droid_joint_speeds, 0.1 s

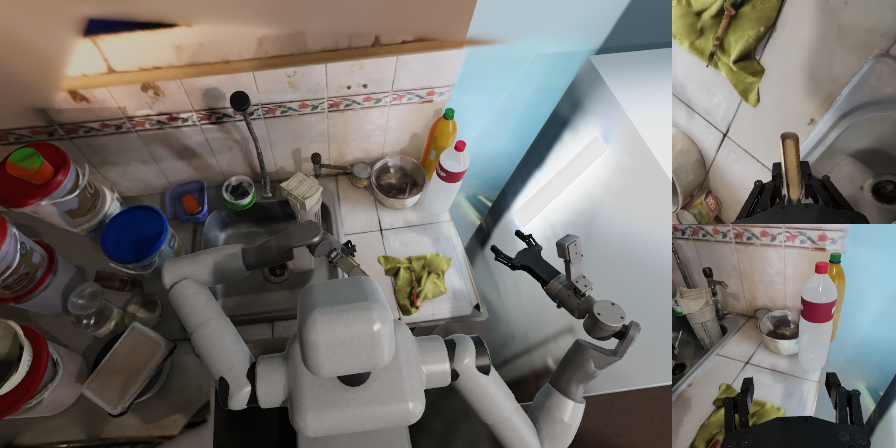R joints -48 30 89 -124 51 44 67, 262 -423 477, 89 40 -24, 41 -91 1, 72. L joints -87 32 85 -115 -3 27 -70, 349 -40 280, 15 -37 -92, -54 75 -39, 19. Camera -101 22 1325, 48 -3 -88, -11 -99 -2

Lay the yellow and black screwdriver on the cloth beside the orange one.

[0.00, 0.00, 0.00, 0.00, 0.00, 0.00, 0.00, 0.00, 0.01, -0.02, 0.00, 0.03, -0.01, -0.02, 0.00, 1.00]
